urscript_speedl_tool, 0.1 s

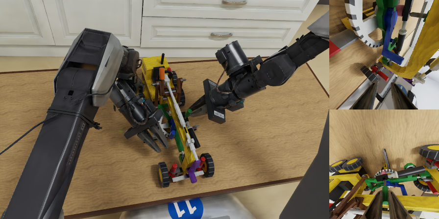R 142 570 402, -59 81 5, 7 12 -99, 11. L 60 601 309, 65 49 -58, 63 -78 4, 26. Camera 992, 10 81 57, 99 -12 0

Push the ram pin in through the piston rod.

speedl(in_tool([-0.003, -0.011, -0.003, 0.00, 0.00, 0.00]), a=5) # right
rq_move(255) # right
speedl(in_tool([0.000, 0.000, 0.000, 0.00, 0.00, 0.00]), a=5) # left
rq_move(186) # left
